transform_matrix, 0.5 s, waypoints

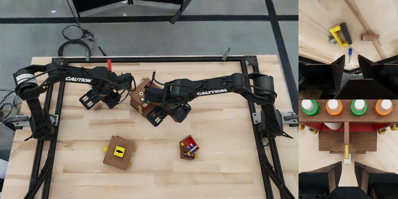R 87 -26 64, 17 20 -97, 73 -68 -1, 22. L 180 253 48, 34 33 -88, -70 72 0, 33. Camera -309 19 1022, 42 1 -91, -1 -100 -1
right matrix: 0.660 0.732 0.169 0.087 0.705 -0.682 0.197 -0.026 0.259 -0.011 -0.966 0.064; gripper: 0.022
left matrix: -0.633 -0.696 0.337 0.180 -0.616 0.718 0.325 0.253 -0.468 -0.002 -0.884 0.048; gripper: 0.033

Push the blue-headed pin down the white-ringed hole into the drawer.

right matrix: 0.661 0.732 0.168 0.087 0.705 -0.681 0.197 -0.026 0.258 -0.012 -0.966 0.064
left matrix: -0.640 -0.683 0.353 0.197 -0.599 0.731 0.328 0.265 -0.482 -0.001 -0.876 0.015
